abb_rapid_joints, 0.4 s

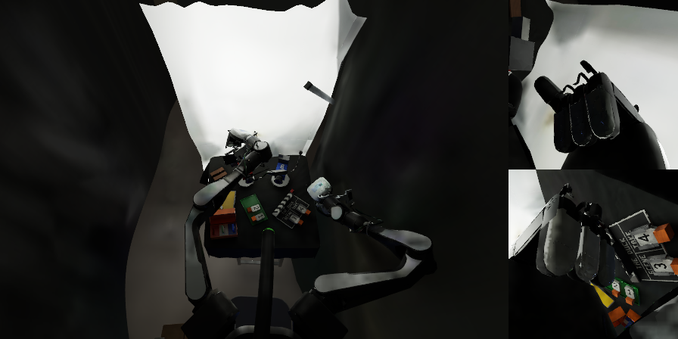R joints -35 -39 45 -127 -17 44, 424 -270 91, 0 1 -100, -92 -40 0, 97, tips 26 133 65, 32 7 74, 21 72 4, 37 72 -9, 51 70 -22. L joints -3 -109 113 70 73 6, 597 115 198, 0 -1 -100, 94 35 0, 19, tips 28 -95 80, 26 -49 82, 14 -73 20, 29 -74 7, 44 -78 -6. Camera -118 18 1182, 54 2 -84, 1 -100 -1
T_ROB_R: MoveAbsJ [-35.1,-38.6,45.1,-127.0,-17.1,44.2], vmax, fine, tool0;
T_ROB_R: g_MoveTo 97.0;
T_ROB_R: Set_thumb [26.1,133.0,65.1];
T_ROB_R: Set_index [32.4,7.2,73.5];
T_ROB_R: Set_middle [20.5,71.5,4.2];
T_ROB_R: Set_ring [37.2,71.7,-9.2];
T_ROB_R: Set_little [51.5,70.3,-22.5];
T_ROB_L: MoveAbsJ [-2.6,-108.9,112.5,70.0,73.0,6.5], vmax, fine, tool0;
T_ROB_L: g_MoveTo 19.2;
T_ROB_L: Set_thumb [27.6,-95.0,80.3];
T_ROB_L: Set_index [26.1,-49.4,81.8];
T_ROB_L: Set_middle [13.8,-73.0,20.4];
T_ROB_L: Set_ring [29.3,-73.6,7.5];
T_ROB_L: Set_little [44.1,-77.8,-5.6];

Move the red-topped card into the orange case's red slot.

T_ROB_L: MoveAbsJ [-0.3,-114.0,119.8,71.0,70.9,4.9], vmax, fine, tool0;
T_ROB_L: g_MoveTo 25.2;
T_ROB_L: Set_thumb [27.7,-94.4,80.2];
T_ROB_L: Set_index [26.1,-50.2,81.6];
